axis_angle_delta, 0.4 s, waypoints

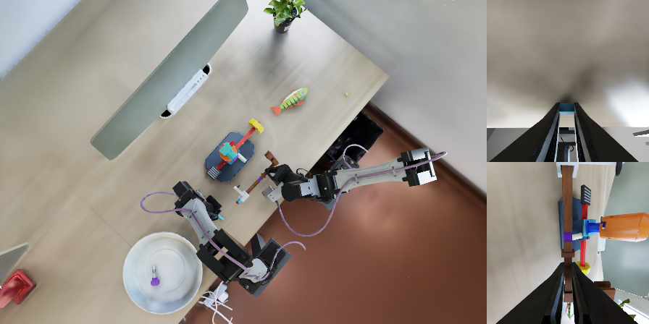R 218 -63 115, 73 19 -65, 67 -3 74, 10. L 267 192 15, -34 0 -94, -1 -100 1, 18. Camera 240 50 1176, 7 -7 -100, -75 -66 0

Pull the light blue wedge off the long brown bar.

right gripper: 0.0
left position: 0.2 0.0 0.1; rotation: -0.08 -1.00 0.00 0.3; gripper: 4.3
